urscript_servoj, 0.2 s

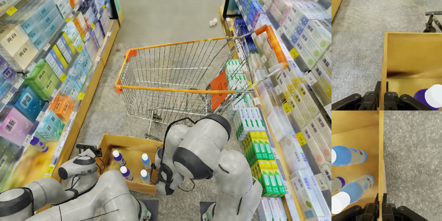R joints 52 21 1 -157 1 187 66, 250 100 285, 9 11 -99, -24 -96 -13, 6. L joints -60 -62 126 -149 -6 192 97, 387 538 291, 71 -12 -70, -13 -99 4, 8. Camera -135 3 1427, 61 6 -79, 4 -100 -4
servoj([0.9035, 0.3700, 0.0226, -2.7477, 0.0214, 3.2591, 1.1467]) # right
rq_move(237) # right
servoj([-1.0453, -1.0849, 2.1908, -2.5932, -0.1023, 3.3529, 1.6944]) # left
rq_move(232) # left

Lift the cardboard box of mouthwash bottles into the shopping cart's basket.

servoj([0.9540, 0.0671, 0.0113, -2.7987, 0.0070, 3.0301, 1.1951]) # right
rq_move(255) # right
servoj([-0.8642, -0.8458, 1.9671, -2.6651, -0.1576, 3.1596, 1.5590]) # left
rq_move(255) # left
